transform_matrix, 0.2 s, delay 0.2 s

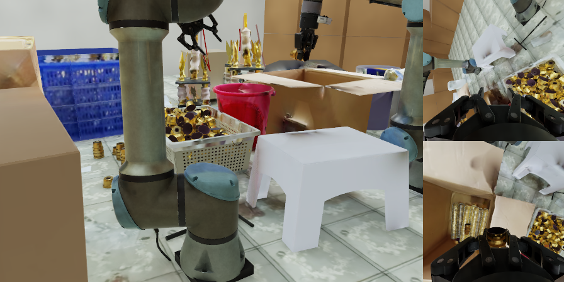R 506 -302 412, 5 9 -99, -23 97 8, 46. L 448 173 472, -38 -55 -74, 43 61 -67, 64. Camera -580 765 541, 82 -47 -32, -50 -87 0
right matrix: -0.972 -0.231 0.049 0.506 -0.226 0.970 0.089 -0.302 -0.068 0.075 -0.995 0.412; gripper: 0.046
left matrix: -0.820 0.428 -0.381 0.448 0.573 0.609 -0.549 0.173 -0.003 -0.668 -0.744 0.472; gripper: 0.064

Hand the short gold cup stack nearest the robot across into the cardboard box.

right matrix: -0.989 -0.044 -0.139 0.544 -0.045 0.999 -0.002 -0.409 0.139 0.004 -0.990 0.393; gripper: 0.006
left matrix: -0.820 0.429 -0.380 0.448 0.573 0.609 -0.549 0.173 -0.004 -0.667 -0.745 0.472
